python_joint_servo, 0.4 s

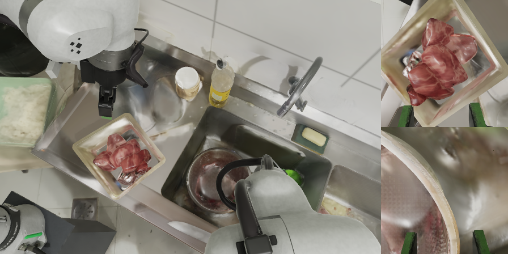R joints 38 50 -12 -130 123 153 -45, 371 -216 125, 10 34 -94, -68 -66 -31, 51. L joints 4 -7 -26 -123 -2 96 -136, 387 220 586, -31 15 -94, 86 46 -21, 50. Camera 219 -83 1176, 33 16 -93, 43 -90 0
right.servo_j([0.667, 0.865, -0.207, -2.276, 2.150, 2.668, -0.789])
right.gripper.move(0.051)
left.servo_j([0.066, -0.125, -0.456, -2.139, -0.034, 1.679, -2.372])
left.gripper.move(0.050)

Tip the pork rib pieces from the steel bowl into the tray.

right.servo_j([0.662, 0.324, -0.202, -2.614, 1.672, 2.801, -0.351])
right.gripper.move(0.050)
